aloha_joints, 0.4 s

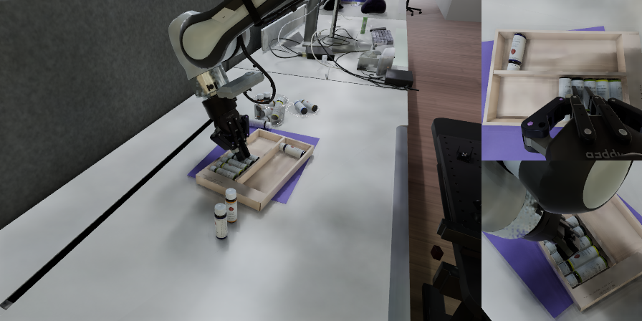R joints 2 66 1 -62 6 99 13, 623 50 43, -48 10 -87, 21 98 0, 16. Camera 371 687 478, 31 -77 -55, -93 -37 0
[0.027, 1.160, 0.010, -1.075, 0.112, 1.724, 0.232, 0.18]

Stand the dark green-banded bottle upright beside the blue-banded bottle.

[0.019, 1.168, 0.009, -1.078, 0.111, 1.738, 0.219, 0.25]
